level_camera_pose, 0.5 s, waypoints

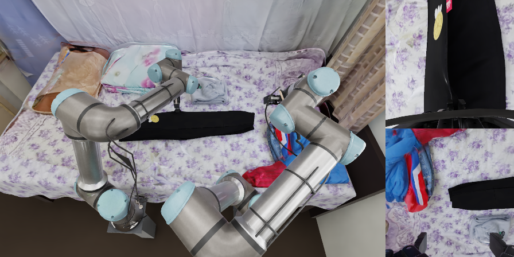R 347 649 549, 2 87 49, -100 0 4, 88. L -90 898 721, 1 96 -28, -3 28 96, 9. Camera 1071, 0 83 55, 100 1 0
R587662387502587549400500504088 L478725430501596472497528596009

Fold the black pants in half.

L477729437501594466497534594000
